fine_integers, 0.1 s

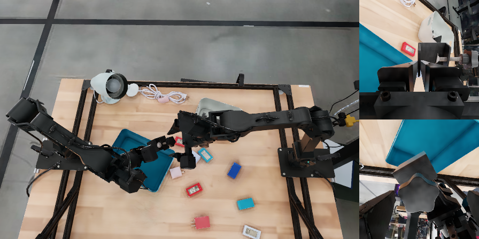R -21 50 238, 1 70 -72, -99 -8 -9, 72. L -21 127 179, 59 -57 -57, -1 -72 70, 4. Camera -302 10 1039, 42 2 -91, 3 -100 0
-2087,5010,23789,-18560,16477,6604,7232,-2072,12719,17875,22664,2872,7498,428

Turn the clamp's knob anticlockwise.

-2115,5794,23149,-18566,16436,6759,7226,-2092,12747,17895,22660,2872,7501,0
